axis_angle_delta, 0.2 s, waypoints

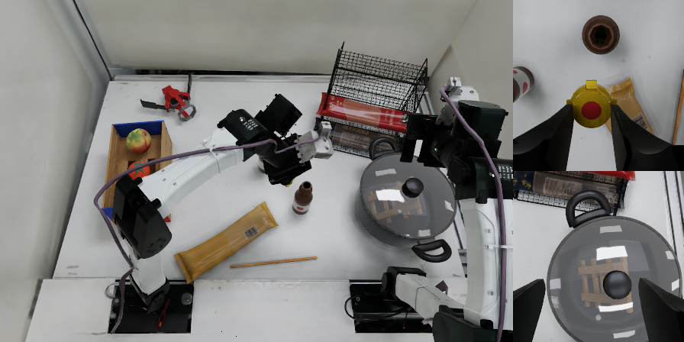R 268 -327 309, 78 -10 -61, -10 -99 2, 79. L 258 -33 200, 9 -55 -83, -99 -13 -1, 32. Camera -155 46 951, 49 -1 -87, 0 -100 1

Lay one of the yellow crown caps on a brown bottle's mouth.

right position: 0.0 0.0 0.0; rotation: -0.01 -0.04 -1.00 0.3; gripper: 8.0
left position: -0.4 -0.1 -0.4; rotation: -0.59 0.66 -0.47 1.4; gripper: 2.7
